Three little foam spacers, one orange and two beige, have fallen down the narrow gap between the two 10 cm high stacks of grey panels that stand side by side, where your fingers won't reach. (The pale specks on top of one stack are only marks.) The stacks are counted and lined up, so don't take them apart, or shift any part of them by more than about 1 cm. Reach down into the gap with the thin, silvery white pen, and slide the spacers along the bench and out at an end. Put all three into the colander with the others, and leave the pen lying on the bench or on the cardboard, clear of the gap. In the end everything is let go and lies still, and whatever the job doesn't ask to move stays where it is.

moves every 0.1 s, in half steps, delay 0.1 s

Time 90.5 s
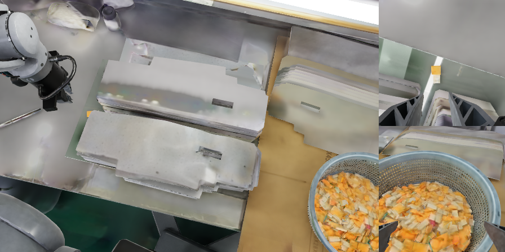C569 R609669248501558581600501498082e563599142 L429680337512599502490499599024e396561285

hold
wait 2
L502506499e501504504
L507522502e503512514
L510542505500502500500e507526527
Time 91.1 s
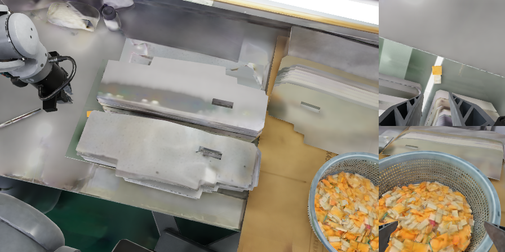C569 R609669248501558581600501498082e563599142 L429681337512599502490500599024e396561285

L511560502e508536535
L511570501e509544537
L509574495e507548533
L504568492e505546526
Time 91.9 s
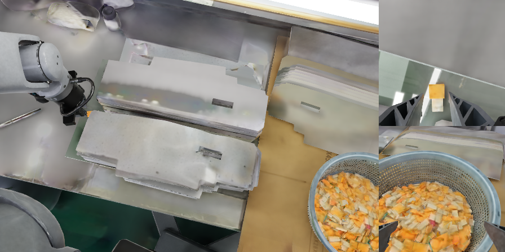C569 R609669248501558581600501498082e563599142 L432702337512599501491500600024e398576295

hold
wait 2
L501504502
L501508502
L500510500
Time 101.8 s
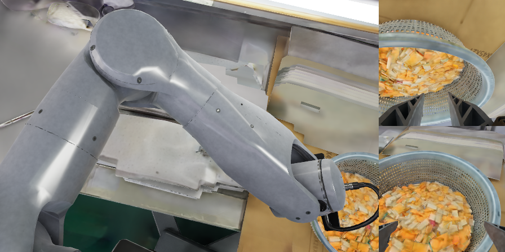C569 R609669248501558581600501498082e563599142 L577670279556582509491495599022e478593311

L453474524502502489500
L484494508
L496500501
hold
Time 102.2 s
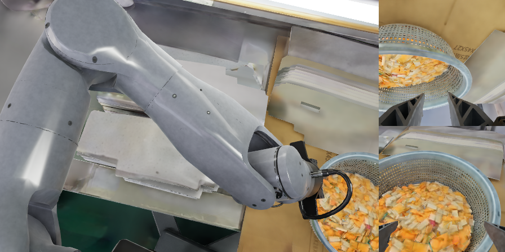C569 R609669248501558581600501498082e563599142 L570665283562577510492494599022e467591316

hold
L496502508e498496501
L491508524503498503500e492490503
L482514551510498503500e484480503
L472518577514498504500e474468505
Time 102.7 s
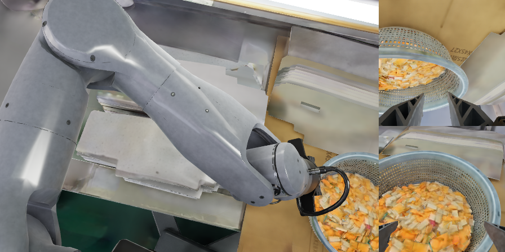C569 R609669248501558581600501498082e563599142 L569666285562578511492492599022e465589316

L457520604516498505500e463458504
L444518625519496506500e453450504
L425516644520494510500e445444500
L410510656520496510500e437440496
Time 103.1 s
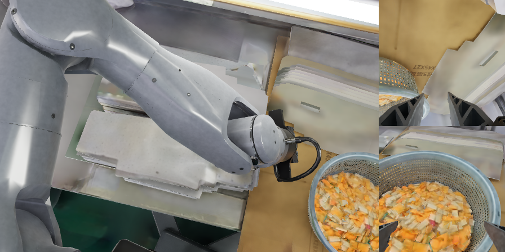C569 R609669248501558581600501498082e563599142 L559670306559578520492480598022e457581316

L390500665521494512500e429436491
L367494666520492514500e422436482
L349486658516492516500e418440475
L331482647512492517500e413444469
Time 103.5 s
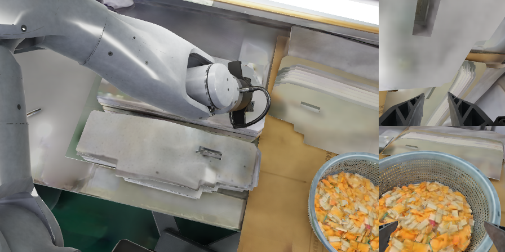C569 R609669248501558581600501498082e563599142 L536671337551580532493467594022e443569314

L318480628510490516500e410450461
L305482603503488516500e408458455
L300486575497488516500e409468451
L303490549494488513500e410478448
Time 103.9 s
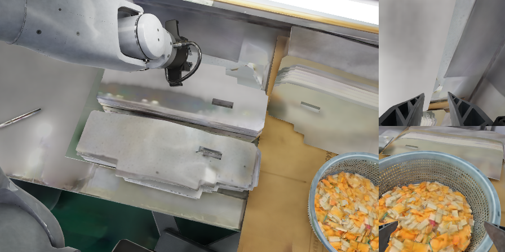C569 R609669248501558581600501498082e563599142 L498669360539585536494463593022e426560306

L312500518489490510500e416488446
L322512493484490510500e420498447
L340520471482492508500e427506449
L363528452479494505500e435514453
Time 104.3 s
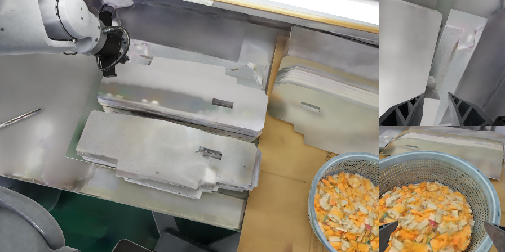C569 R609669248501558581600501498082e563599142 L461670361529591529492472596022e409557296

L384532440477494501500e441520457
L406534435477496500500e449522463
L425534435478498499500e459524468
L443532439483498500500e466522474
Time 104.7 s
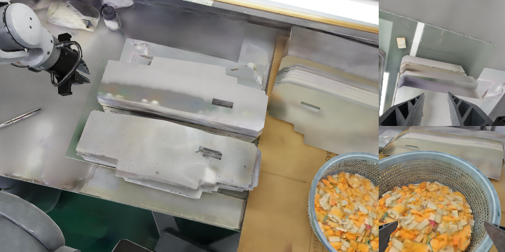C569 R609669248501558581600501498082e563599142 L438677348527595513491489599022e398561287

L460526446485500499500e474520479
L476518460487502498500e483516487
L487510479493500498500e489510493
L496504493e495504498
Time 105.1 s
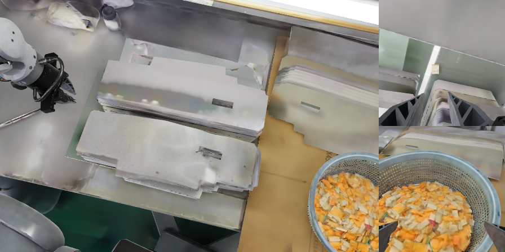C569 R609669248501558581600501498082e563599142 L430682338527596503492499600022e393564284

hold
hold
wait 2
L503506501e501504504
L508520504e505512515
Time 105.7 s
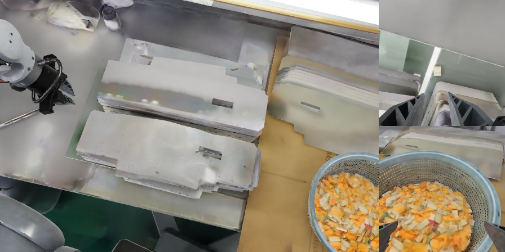C569 R609669248501558581600501498082e563599142 L430683337527596503491500600022e393565284

L513536508501502502500e509522526
L518552504498504501500e510532535
L519562500e510540535
L516566497e509544531
